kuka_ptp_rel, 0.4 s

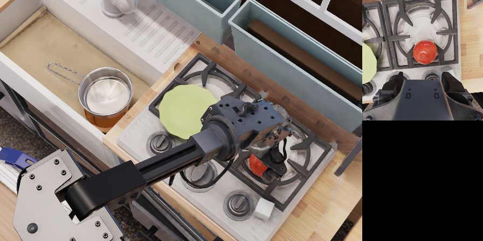R joints -15 2 24 2 57 -10, 286 -74 97, 8 0 -100, -13 -99 -1, 56. Camera 10 -164 848, 31 25 -92, 63 -78 0

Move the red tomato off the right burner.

PTP_REL {A1 0.29, A2 6.52, A3 -7.49, A4 -1.45, A5 3.01, A6 2.07}
